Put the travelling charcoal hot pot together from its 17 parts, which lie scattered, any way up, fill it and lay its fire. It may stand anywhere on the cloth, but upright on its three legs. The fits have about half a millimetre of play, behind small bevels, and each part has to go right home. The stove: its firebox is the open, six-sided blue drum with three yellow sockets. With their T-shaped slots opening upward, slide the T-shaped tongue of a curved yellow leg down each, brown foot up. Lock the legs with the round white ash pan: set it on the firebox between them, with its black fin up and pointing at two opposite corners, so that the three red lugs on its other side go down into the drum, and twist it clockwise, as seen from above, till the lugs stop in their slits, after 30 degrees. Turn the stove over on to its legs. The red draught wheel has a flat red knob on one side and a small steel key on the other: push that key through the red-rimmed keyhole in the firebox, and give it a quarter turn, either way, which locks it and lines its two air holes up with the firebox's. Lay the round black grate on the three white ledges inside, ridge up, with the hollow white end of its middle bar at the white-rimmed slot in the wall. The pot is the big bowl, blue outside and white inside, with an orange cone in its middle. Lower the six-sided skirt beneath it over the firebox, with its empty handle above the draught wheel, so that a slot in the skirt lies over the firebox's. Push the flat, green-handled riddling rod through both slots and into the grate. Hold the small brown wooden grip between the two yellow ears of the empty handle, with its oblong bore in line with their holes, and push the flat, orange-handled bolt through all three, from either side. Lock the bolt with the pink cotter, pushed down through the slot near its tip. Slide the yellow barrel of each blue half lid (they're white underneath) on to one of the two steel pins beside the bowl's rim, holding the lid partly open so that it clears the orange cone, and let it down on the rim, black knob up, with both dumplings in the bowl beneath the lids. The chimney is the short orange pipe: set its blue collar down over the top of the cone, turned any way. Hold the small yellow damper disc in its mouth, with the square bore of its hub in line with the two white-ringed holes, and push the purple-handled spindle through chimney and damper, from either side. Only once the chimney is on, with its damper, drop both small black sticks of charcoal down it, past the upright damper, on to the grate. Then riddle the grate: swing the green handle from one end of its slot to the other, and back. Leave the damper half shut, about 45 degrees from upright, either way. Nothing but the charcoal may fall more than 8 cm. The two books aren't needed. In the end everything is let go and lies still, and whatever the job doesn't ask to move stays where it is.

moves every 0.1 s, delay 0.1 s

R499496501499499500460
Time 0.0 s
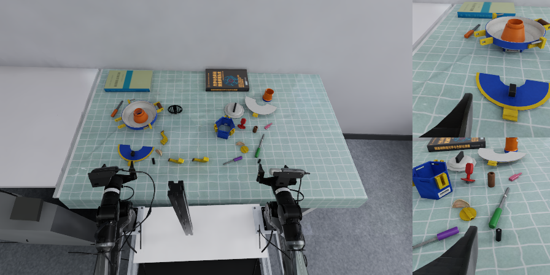C559 R570707343501539592600504497100 L411705343484535592599505515100

R498493502497498500460
R495483507493497500460
R493476512490496498460
R489472522488494497471
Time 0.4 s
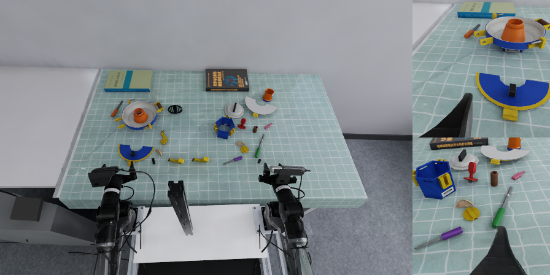C559 R569704344499543590600505499045 L411705343484535592599505515100

R486472530486493497488
R483477536487493497500
R483482539488493497500
R486488533490495498500
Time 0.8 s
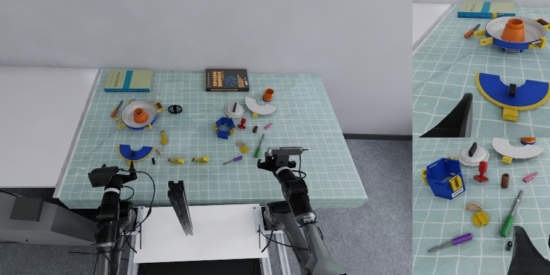C559 R565696353493557582600503506025 L411705343484535592599505515100

R485493534491495498500
R483498536491495498500
R482501536491495498500
R481504537491495498500
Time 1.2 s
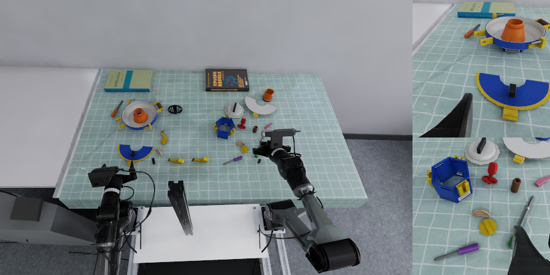C559 R561694364491566574599502510025 L411705343484535592599505515100

R480507538492495498500
R480510537492495497500
R479514536492495497500
R479517535493495498500
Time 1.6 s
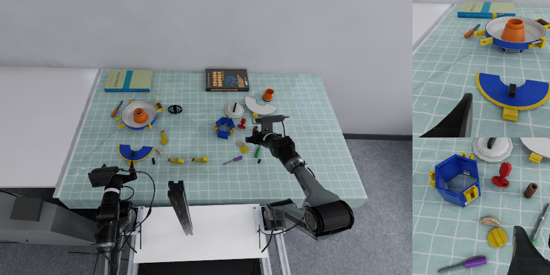C559 R554697376489575565599502515025 L411705343484535592599505515100

R480518533493495498500
R480521532493495498500
R478523531494495498500
R479524528494495498500
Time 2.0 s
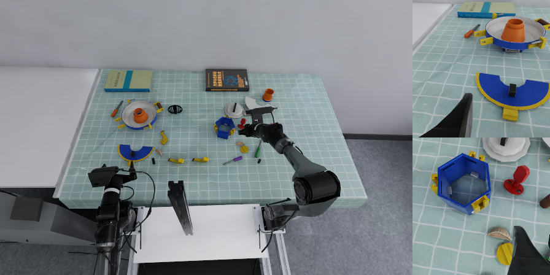C559 R548704387488581558598501519025 L411705343484535592599505515100

R485516519496497498500
R488513516497497499500
R489513514498498499500
R489515513497498499500
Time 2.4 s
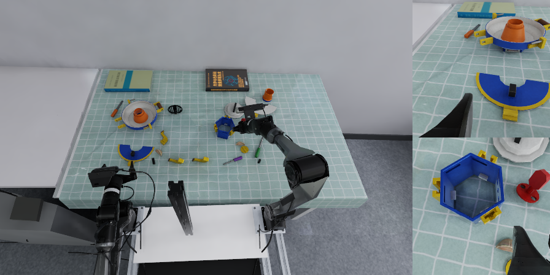C559 R544710394487584552597501523025 L411705343484535592599505515100

R490513512498498499500
R491510511499498499500
R493508509
R493506508499498500500
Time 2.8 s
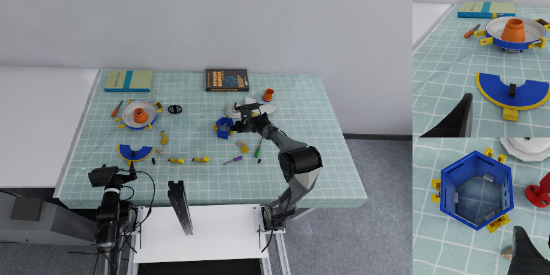C559 R541715396487586549597501524025 L411705343484535592599505515100

R494506508
R494506508
R494507506499499499500
R495504505
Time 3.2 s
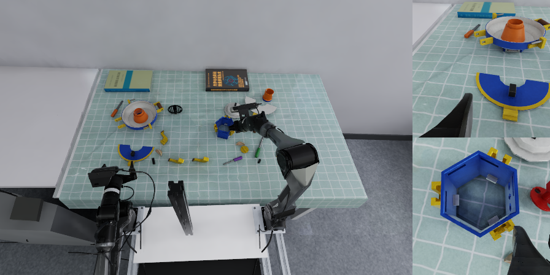C559 R540717398487587548597501525025 L411705343484535592599505515100

R496502504
R498501503
R499501503
R499501502
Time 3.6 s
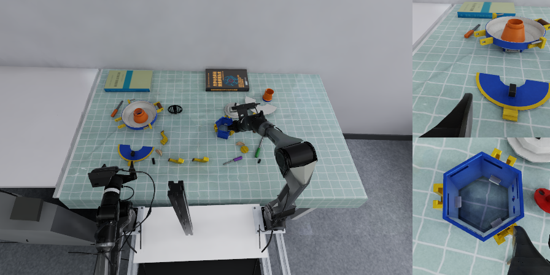C559 R539718399487587547597501525025 L411705343484535592599505515100

R499500502
R499500502
R499501502
R499501502
R499501502
R499501502
R499501502
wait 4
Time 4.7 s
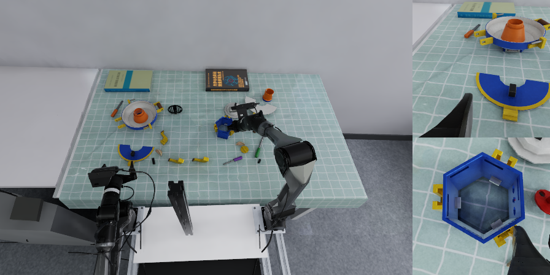C559 R539718399487587547597500526025 L411705343484535592599505515100

hold
R500500503
R500501505
R498504510
R497506514
